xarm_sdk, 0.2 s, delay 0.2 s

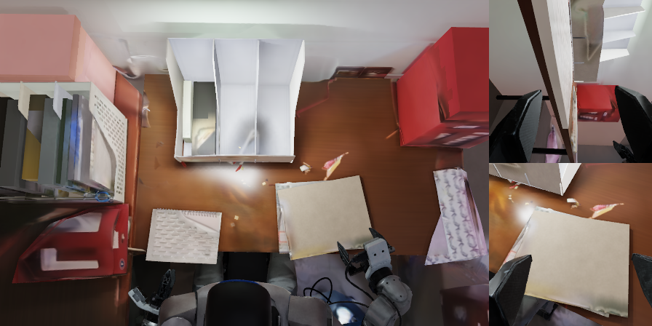R 161 -278 183, 74 33 -59, 38 -92 -4, 82. L 57 204 29, 95 -29 -7, 5 -7 100, 57. Camera 159 -3 1176, 19 0 -98, 1 -100 0
right.set_servo_cartesian([161.0, -278.2, 183.0, -176.2, -53.6, 19.3])
right.set_gripper_position(850)
left.set_servo_cartesian([56.6, 203.8, 28.6, 94.0, -2.7, 72.8])
left.set_gripper_position(593)

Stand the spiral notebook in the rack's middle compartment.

left.set_servo_cartesian([76.0, 201.4, 11.2, 93.5, 0.5, 73.3])
left.set_gripper_position(591)
